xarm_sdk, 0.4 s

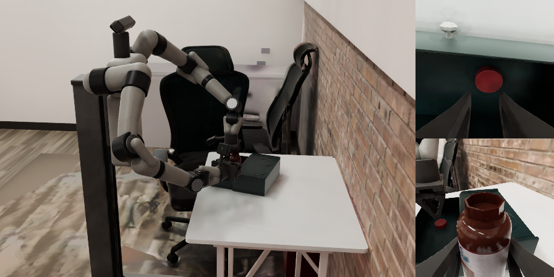R 416 -15 141, 45 89 -7, 89 -46 0, 43. L 385 214 58, 1 -2 -100, 19 98 -2, 28. Camera 515 -1744 881, -11 93 -34, 99 12 0
right.set_servo_cartesian([415.6, -15.2, 140.7, -179.0, -86.2, 61.9])
right.set_gripper_position(410)
left.set_servo_cartesian([385.2, 214.1, 57.6, -179.0, 0.7, 169.3])
left.set_gripper_position(268)

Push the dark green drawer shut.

right.set_servo_cartesian([415.4, -15.1, 140.5, -177.4, -86.1, 60.4])
right.set_gripper_position(0)
left.set_servo_cartesian([380.4, 218.6, 85.6, -179.2, 1.7, 169.2])
left.set_gripper_position(283)
